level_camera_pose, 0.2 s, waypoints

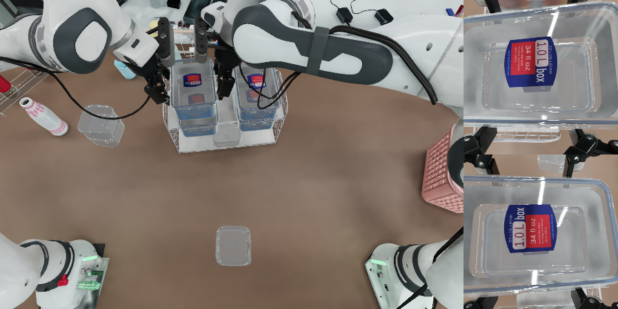R -44 581 473, -32 95 -5, -12 1 99, 88. L -176 581 458, 32 95 3, 13 -1 -99, 88. Camera 909, 0 91 40, 100 0 0
R489645368468595495488501599088 L456645364532595503513499401088

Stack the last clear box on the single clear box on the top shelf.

R486648368466594496488500599087 L459647365534594504513500401087
